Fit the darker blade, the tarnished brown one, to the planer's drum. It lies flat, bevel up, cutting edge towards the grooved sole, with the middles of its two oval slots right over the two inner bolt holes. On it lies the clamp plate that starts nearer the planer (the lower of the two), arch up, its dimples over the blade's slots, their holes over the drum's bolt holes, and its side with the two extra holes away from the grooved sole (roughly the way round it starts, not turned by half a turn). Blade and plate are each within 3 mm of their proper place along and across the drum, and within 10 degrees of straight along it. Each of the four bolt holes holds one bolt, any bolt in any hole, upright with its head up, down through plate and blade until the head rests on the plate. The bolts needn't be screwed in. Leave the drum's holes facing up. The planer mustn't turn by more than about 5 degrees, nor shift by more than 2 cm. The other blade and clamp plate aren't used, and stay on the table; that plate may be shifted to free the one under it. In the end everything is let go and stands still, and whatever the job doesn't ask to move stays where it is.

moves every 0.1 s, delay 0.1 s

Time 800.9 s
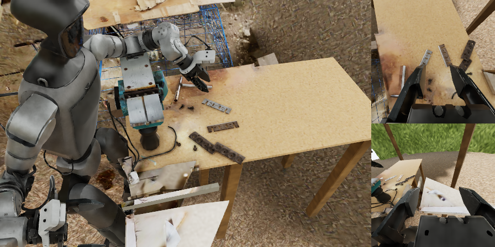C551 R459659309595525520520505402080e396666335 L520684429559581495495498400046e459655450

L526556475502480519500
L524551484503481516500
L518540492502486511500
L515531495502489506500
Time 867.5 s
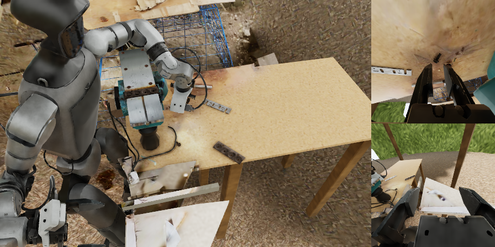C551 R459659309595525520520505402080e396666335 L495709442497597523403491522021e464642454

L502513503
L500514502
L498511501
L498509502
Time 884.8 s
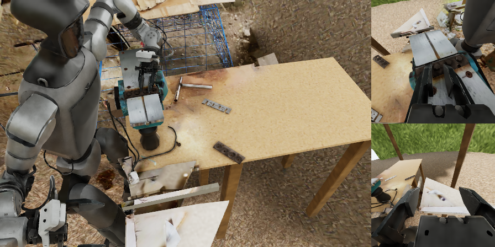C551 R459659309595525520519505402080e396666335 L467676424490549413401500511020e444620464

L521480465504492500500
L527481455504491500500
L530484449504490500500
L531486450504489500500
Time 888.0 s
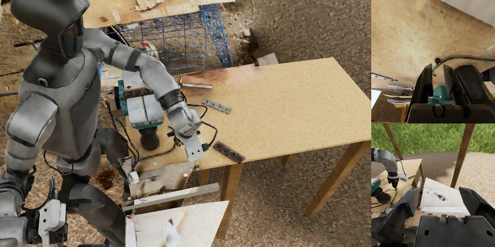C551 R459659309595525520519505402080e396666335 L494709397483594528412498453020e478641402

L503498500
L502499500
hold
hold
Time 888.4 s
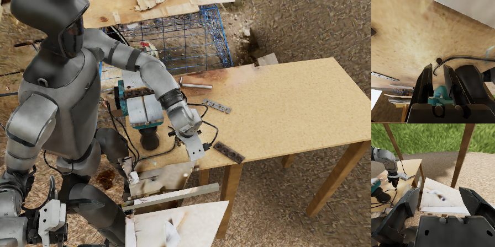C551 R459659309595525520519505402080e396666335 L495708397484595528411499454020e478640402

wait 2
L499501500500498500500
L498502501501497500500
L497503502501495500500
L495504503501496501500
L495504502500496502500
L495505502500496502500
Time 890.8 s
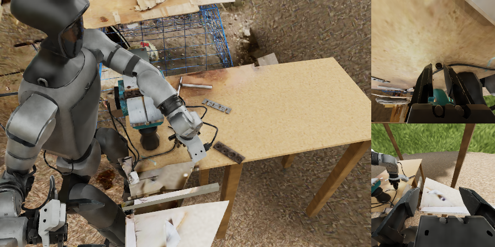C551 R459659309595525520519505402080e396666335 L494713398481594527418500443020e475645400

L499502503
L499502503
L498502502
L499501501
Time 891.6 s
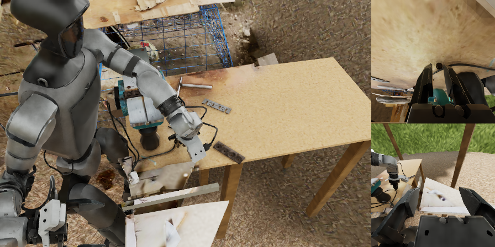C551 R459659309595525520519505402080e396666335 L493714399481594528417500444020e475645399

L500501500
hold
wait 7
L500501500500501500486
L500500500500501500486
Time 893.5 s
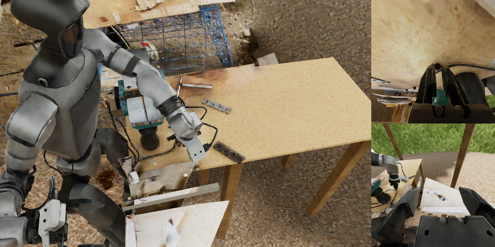C551 R459659309595525520519505402080e396666335 L493714399481594528417500444012e475645399

L500498500
L501496499
L505488496
L511480494
L516466495499501497490
L517457496497503495490
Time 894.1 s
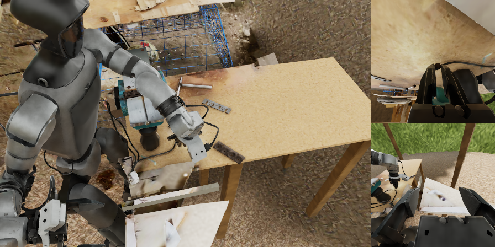C551 R459659309595525520519505402080e396666335 L496708397481594528417500445012e476641401

L515455505492507495490
L509461508488512496490
L519469525483517494490
L528475531480523492490
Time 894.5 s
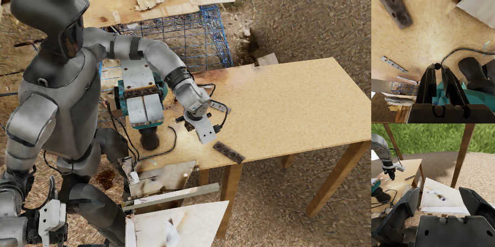C551 R459659309595525520519505402080e396666335 L503694403491598518413501451012e481628415

L531482536478525491490
L529486536478527491490
L511483531474526492490
L497478526471526491490
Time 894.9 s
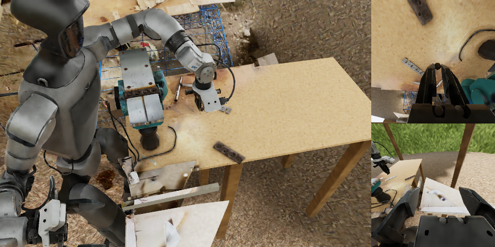C551 R459659309595525520519505402080e396666335 L513688420502600493404500473012e475621440

L471472515467525492490
L455469505464524493490
L439468497463522496490
L433467492464520496490
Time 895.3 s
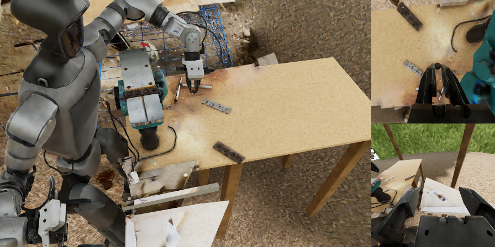C551 R459659309595525520519505402080e396666335 L499680429503589454400500493012e456619458

L431467490465518498490
L432468490464517499490
L450483490471514499490
L468497493478510499490
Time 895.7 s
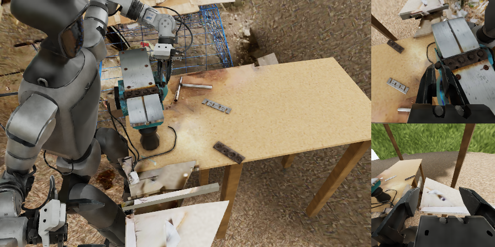C551 R459659309595525520519505402080e396666335 L476671427492565425401500511012e441620464

L487506496488505499490e512500499
L496506498494501499490
L502502498497500498490
L506498497498500497490
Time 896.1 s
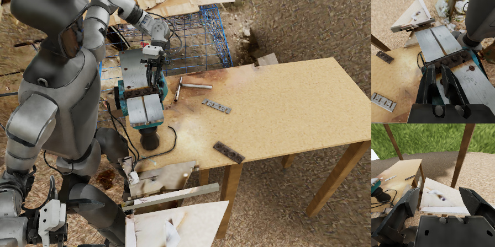C551 R459659309595525520519505402080e396666335 L471674427486558420401500517012e442620464

L504498498
L502497498
L502497498
L502497498
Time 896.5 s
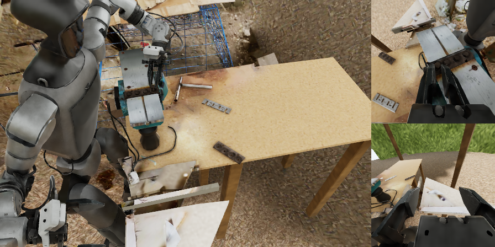C551 R459659309595525520519505402080e396666335 L472675426486558420401501517012e443620464

L502497499
L501498499
hold
hold
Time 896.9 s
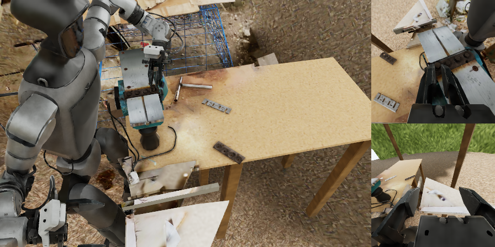C551 R459659309595525520519505402080e396666335 L472674426487558419401501516012e443620464

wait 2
L499500499
L499501498
L499501498
L499502499
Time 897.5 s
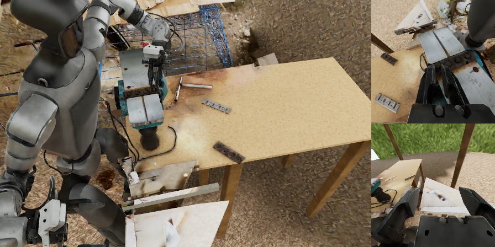C551 R459659309595525520519505402080e396666335 L473674426488557419401502516012e442620464

L498503500
L498504501
L498504501
L498504501
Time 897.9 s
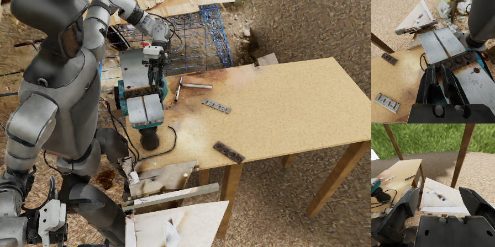C551 R459659309595525520519505402080e396666335 L473674425489557418401502515012e443620464

L498505500
L498506500
L498506501
L498506501
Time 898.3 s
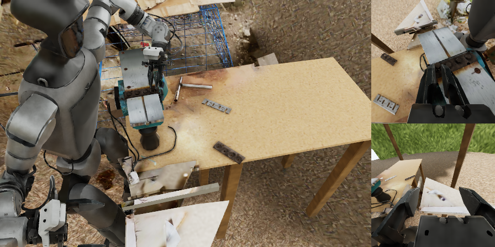C551 R459659309595525520519505402080e396666335 L472675425489556418401503516012e443621464

L498508502
L500500500500500500490
L500500500
hold
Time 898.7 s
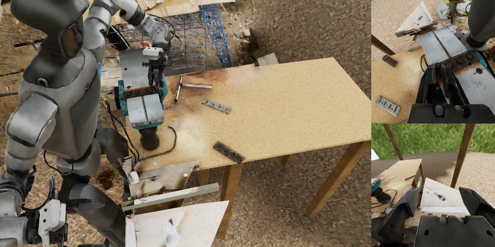C551 R459659309595525520519505402080e396666335 L473675425490556418401504515012e444621464

hold
hold
L499500501501501501490
L499498503503501502490
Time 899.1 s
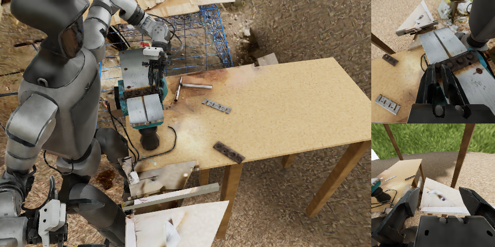C551 R459659309595525520519505402080e396666335 L473675425489556418401504515012e443621464

L499498504
L498499504
L498500502
hold
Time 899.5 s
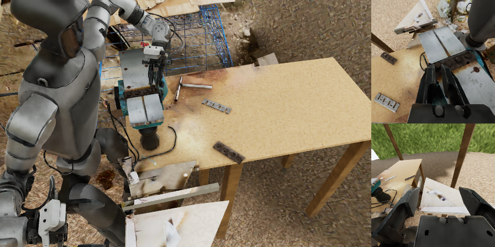C551 R459659309595525520519505402080e396666335 L473674426488557419401501515012e443620464

hold
hold
hold
hold
hold
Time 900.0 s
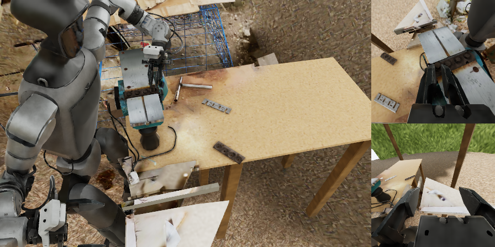C551 R459659309595525520519505402080e396666335 L472674426488557419401502516012e442620464

hold
L499501500
L498501500499500500490
L499502500
L499502500
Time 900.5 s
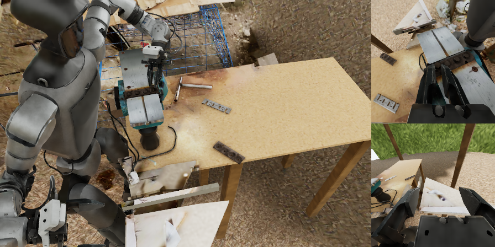C551 R459659309595525520519505402080e396666335 L471674426487557419401502517012e442620464

L501502500
hold
L501502499
L501502499
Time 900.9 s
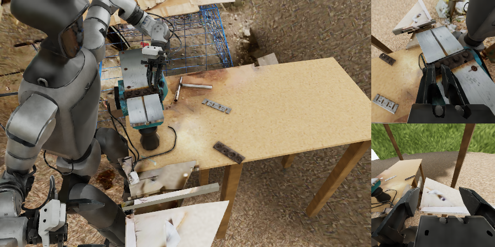C551 R459659309595525520519505402080e396666335 L471675426487557419401502517012e443620464

L501504499
L500500500500500500490
hold
hold
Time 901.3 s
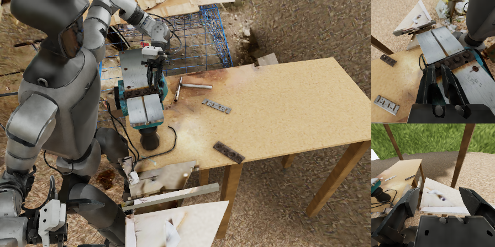C551 R459659309595525520519505402080e396666335 L472675426488557418401503517012e443621464

hold
hold
L502499500
L503498500501498501490
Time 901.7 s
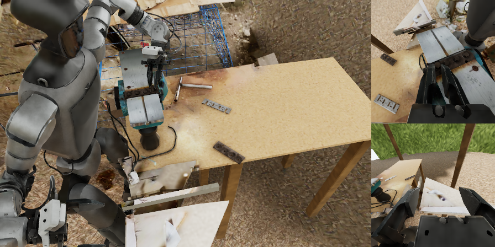C551 R459659309595525520519505402080e396666335 L472675426488557419402503517012e443620464

L503498500
L502497499
L502498499
L502498499
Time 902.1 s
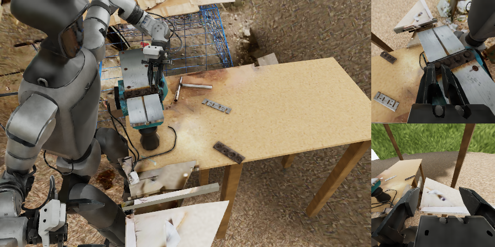C551 R459659309595525520519505402080e396666335 L472674427489558419401502515012e442620464

L501498499
L501498498
L501498498
L501499499
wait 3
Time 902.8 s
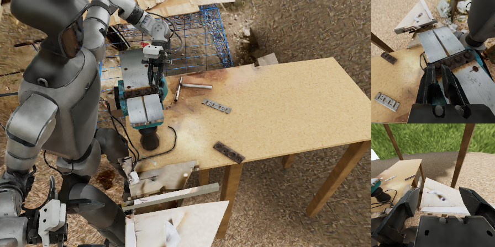C551 R459659309595525520519505402080e396666335 L472674426489557419401502515012e442620464

L500500499
L500500498
L500501498
L500502499
L500503500
L499504500
L498505500
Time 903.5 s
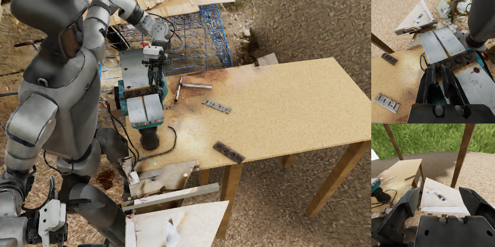C551 R459659309595525520519505402080e396666335 L473674425489557418401503515012e443620464

L498506500
L498506501
L498506501
L498507502
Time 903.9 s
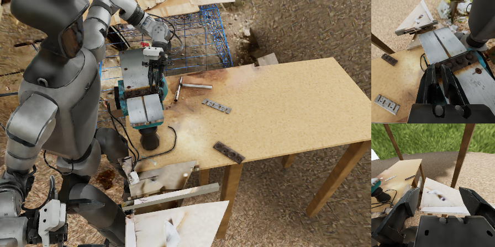C551 R459659309595525520519505402080e396666335 L473675425489556418401504516012e443621464

L498508502
L500500500500500500490
hold
hold
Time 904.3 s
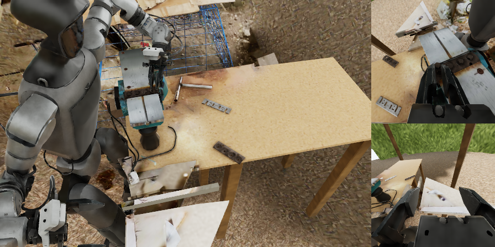C551 R459659309595525520519505402080e396666335 L473675424489555417401505516012e444621464

hold
hold
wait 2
L499499502501500501490
L499498503502500502490
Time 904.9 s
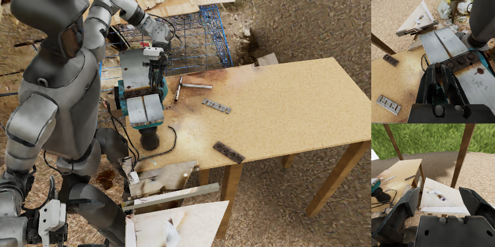C551 R459659309595525520519505402080e396666335 L473675425490556418401504515012e443621464

L498498504
L498498504
L498498502
L500498501
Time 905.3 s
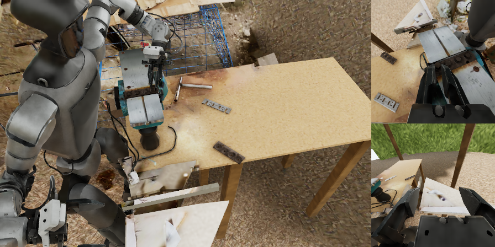C551 R459659309595525520519505402080e396666335 L472674426488557419401502516012e443620464

hold
hold
hold
hold
